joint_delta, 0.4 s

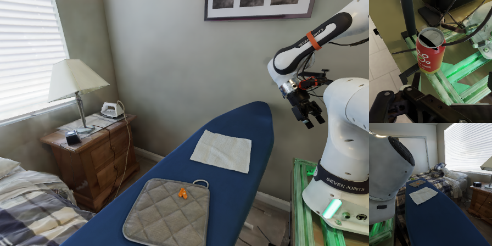R joints 24 -28 -85 -143 -39 85 1, 37 -265 89, -63 41 -66, 53 85 3, 87. Camera 209 596 434, 41 -80 -43, -89 -46 -1

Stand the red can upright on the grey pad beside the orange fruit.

R518516465510473501483500
